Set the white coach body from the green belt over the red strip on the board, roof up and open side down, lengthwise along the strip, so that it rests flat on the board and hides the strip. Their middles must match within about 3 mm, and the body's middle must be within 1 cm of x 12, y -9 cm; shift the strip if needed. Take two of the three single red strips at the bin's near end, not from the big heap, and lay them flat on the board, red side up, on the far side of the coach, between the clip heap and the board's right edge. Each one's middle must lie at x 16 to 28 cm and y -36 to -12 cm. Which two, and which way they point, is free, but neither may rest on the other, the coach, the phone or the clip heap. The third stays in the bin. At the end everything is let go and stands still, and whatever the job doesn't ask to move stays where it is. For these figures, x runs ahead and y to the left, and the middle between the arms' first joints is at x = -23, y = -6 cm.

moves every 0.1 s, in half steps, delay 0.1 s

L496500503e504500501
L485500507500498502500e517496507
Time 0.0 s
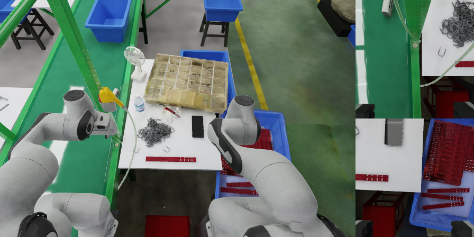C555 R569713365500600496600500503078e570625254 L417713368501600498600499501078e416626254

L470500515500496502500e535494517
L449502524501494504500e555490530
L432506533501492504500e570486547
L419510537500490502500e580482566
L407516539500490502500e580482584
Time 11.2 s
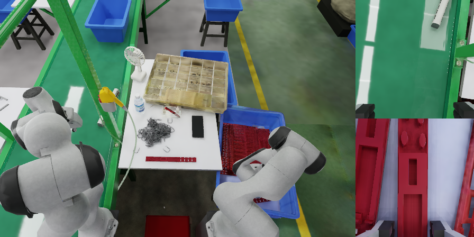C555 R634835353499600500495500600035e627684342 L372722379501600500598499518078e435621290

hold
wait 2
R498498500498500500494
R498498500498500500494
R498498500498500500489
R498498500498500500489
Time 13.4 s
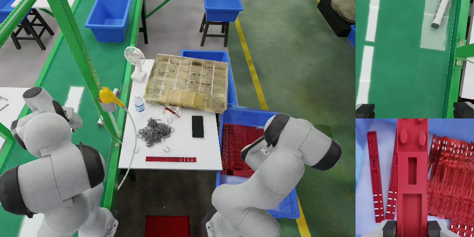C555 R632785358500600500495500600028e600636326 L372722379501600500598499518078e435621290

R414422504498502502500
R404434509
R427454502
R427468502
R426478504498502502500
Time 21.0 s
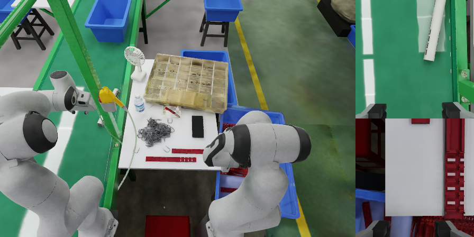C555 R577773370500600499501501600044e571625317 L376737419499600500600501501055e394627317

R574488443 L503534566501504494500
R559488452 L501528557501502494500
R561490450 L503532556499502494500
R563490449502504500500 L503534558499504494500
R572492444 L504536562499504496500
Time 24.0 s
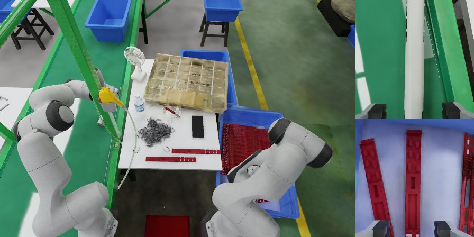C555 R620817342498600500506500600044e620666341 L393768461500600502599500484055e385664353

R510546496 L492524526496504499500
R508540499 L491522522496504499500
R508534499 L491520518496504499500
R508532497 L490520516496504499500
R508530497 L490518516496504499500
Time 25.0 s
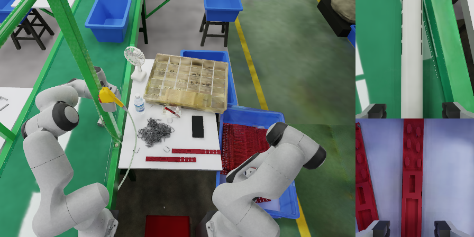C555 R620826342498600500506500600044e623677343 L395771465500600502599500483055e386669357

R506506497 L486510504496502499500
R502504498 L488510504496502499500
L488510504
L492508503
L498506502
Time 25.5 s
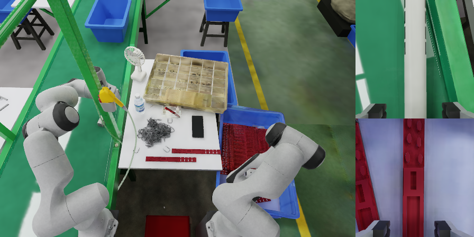C555 R621827342499600499507501600044e623678344 L393772466500600500598500482055e386670357

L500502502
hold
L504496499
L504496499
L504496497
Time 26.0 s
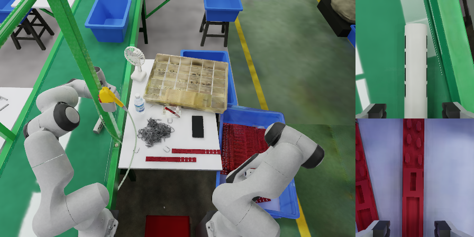C555 R621827342499600499507501600044e622678345 L393773466501600500598500482055e386672358

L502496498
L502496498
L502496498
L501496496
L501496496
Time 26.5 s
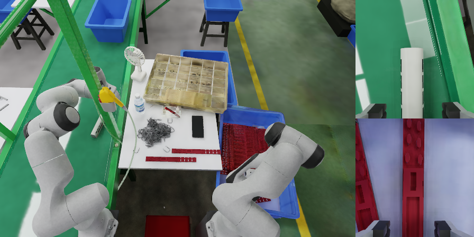C555 R621827342499600499507501600044e622678344 L393773466501600500598499482055e386671358

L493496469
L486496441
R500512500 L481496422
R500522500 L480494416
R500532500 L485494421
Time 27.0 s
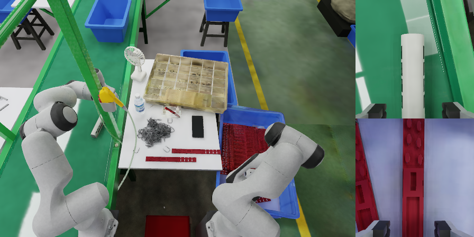C555 R621827342499600499507501600044e622679345 L391773460501600498598499482055e385668355

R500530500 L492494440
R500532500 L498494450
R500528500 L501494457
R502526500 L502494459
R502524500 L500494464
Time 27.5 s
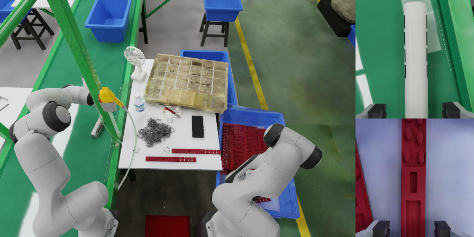C555 R621831342499600499507501600044e623682345 L389773452501600498598499481055e382661351

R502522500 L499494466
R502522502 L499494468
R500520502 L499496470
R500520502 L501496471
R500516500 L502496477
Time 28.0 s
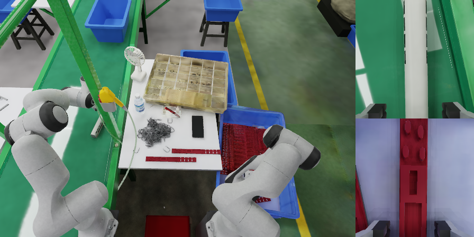C555 R621834342499600499507501600044e624685346 L388773448500600497598499481055e382659349

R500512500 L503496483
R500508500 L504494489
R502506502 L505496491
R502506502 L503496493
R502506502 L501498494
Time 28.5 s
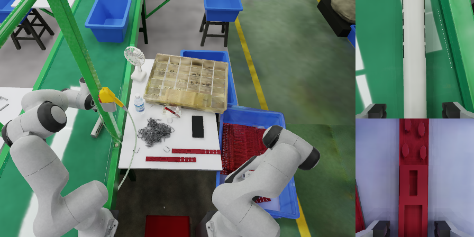C555 R621835342499600499507501600044e624686346 L388773446501600499598499482055e381657347

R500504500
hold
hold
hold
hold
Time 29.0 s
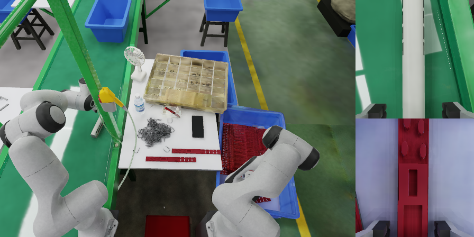C555 R621835342499600499507501600044e624687346 L389772445501600500598499482055e381656347

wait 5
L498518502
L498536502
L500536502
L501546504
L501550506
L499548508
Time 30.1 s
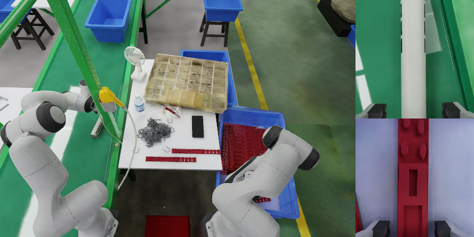C555 R621835342499600499507501600044e624687346 L388776444501600500598499482055e380658348

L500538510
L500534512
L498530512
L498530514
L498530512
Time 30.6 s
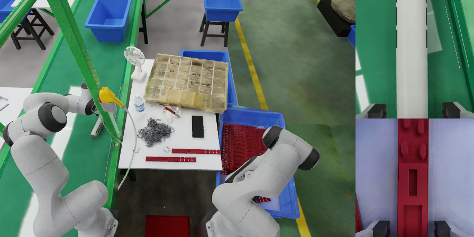C555 R621835342499600499507501600044e624687346 L389781444502600500598498482055e380661349

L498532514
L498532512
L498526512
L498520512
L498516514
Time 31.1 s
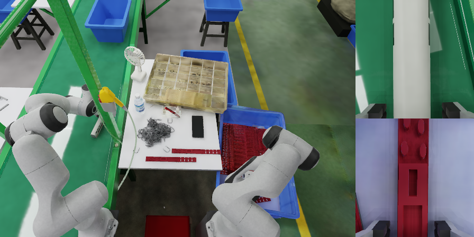C555 R621835342499600499507501600044e624687346 L389784444502600500598498482055e380663350

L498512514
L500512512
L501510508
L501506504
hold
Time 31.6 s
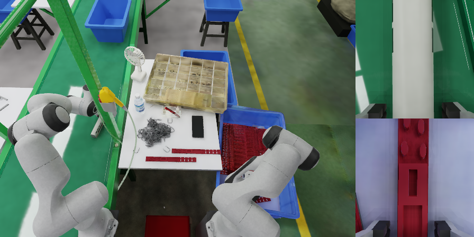C555 R621835342499600499507501600044e624687346 L389786446501600500598499482055e381664351

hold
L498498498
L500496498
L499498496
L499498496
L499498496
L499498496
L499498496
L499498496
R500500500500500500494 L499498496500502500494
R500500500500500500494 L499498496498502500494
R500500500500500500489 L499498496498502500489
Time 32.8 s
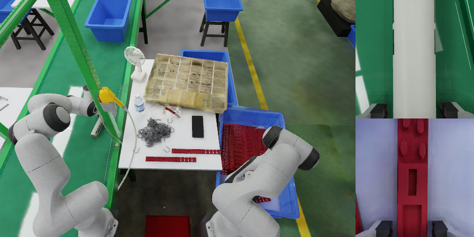C555 R621835342499600499507501600035e624687346 L389786446501600500598499482045e381665352

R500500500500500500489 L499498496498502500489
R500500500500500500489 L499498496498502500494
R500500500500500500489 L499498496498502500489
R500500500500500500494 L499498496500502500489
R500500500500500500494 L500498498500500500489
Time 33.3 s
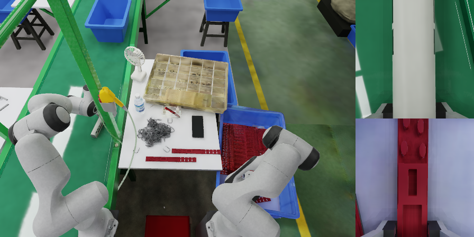C555 R621835342499600499507501600028e624687346 L389786446501600500598499482033e381664352

R500500500500500500494 L500498498500500500494
R500500500500500500504 L500498498500500500494
R500456500 L497450496500500500494
R500410500 L493404495500500500504
R498370498 L473368484
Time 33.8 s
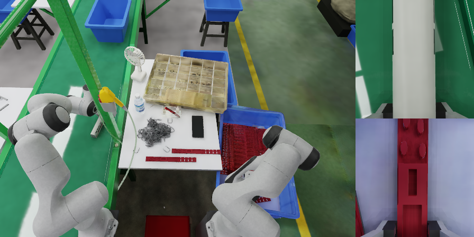C555 R621833342499600500507500600028e623682345 L388783446501600501598500482033e380661349

R497342496 L455350473
R495330493 L435364450496492499500
R492326491 L423386436495486497500
R491342491 L437418423495476495500
R488356490 L457442422497470494500
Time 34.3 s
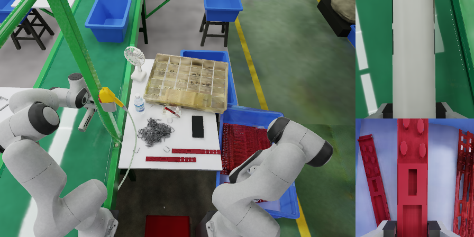C555 R622807343500600501507499600028e615657337 L374759440499600501599501487033e380648338

R488372490 L475456423497466494500
R481384495 L491464422499462494500
R474390502 L500464423501458496500
R469394509 L502464425502458498500
R455404521 L506466422504458497500
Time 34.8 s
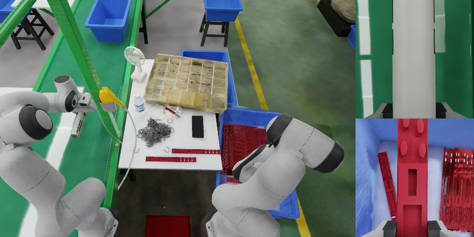C555 R619787344500600500507500600028e601635323 L368754425500600498600500507033e383638328

R444416531498498502500 L507468420504456499500
R435426537 L508468422506456499500
R426446542 L508470422506456499500
R422462545500498500500 L508468422506456499500
R419474548 L508468422506456501500
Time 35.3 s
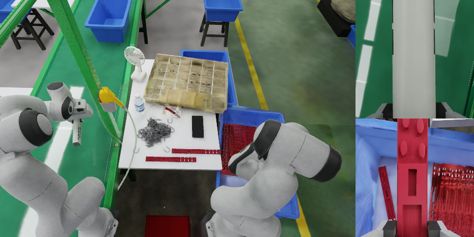C555 R608775352500600501505499600028e587625314 L368751410501600498595499530033e390630319

R419484550 L508468424506456501500
R421492551 L508468424506458501500
R426494555 L508468426506458501500
R428496558496500501500 L508468426507458503500
R429498562 L511466427507456503500
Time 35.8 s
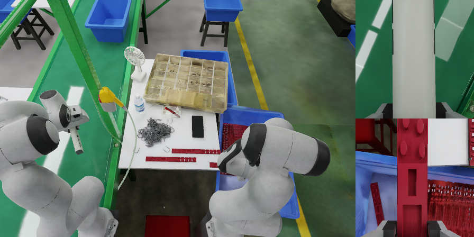C555 R592773361500600501504499600028e578624314 L368748394502600498586499552033e401624310

R429500564 L515466429507456503500
R430502566496498501500 L521466430507458505500
R428506566 L525466431507458505500
R426510567 L527468431507458505500
R424514567494498501500 L536468435507458505500
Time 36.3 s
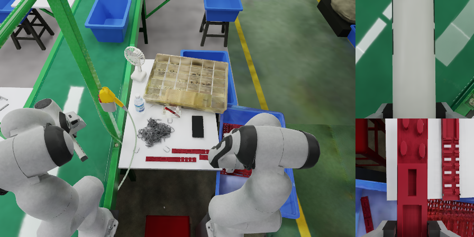C555 R578770372500600502503498600028e573624316 L370745379503600498571499571033e415620301

R424516567494498501500 L545468440505458505500
R424518567494498501500 L554468445505458505500
R422518567494498501500 L563468451505458503500
R422518569494498501500 L570468456505458503500
R422518569494498501500 L575468460505460503500
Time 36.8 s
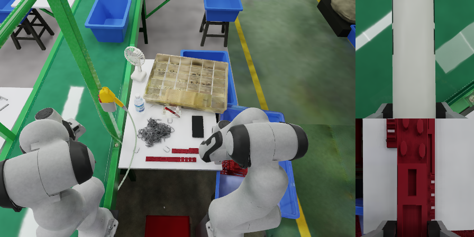C555 R563770383499600502502498600028e568626320 L378743367501600499551500586033e431621290

R420518570494498501500 L582468467504460501500
R420518570494500501500 L587470474504460501500
R420520570 L588472480504460501500
R424536569 L593474487505458503500
R428554566 L598476490504456501500
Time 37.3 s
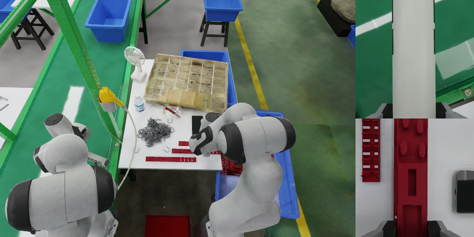C555 R549770394499600502501498600028e564630326 L391741360501600499530501596033e445625277

R439564559494500499500 L592478495506460501500
R460570541494500499500 L597480500506460501500e564554417
R480568528494500499500 L602480504506460501500e558556420
R495560521 L596482507504464501500
R501548518 L601482508504476499500
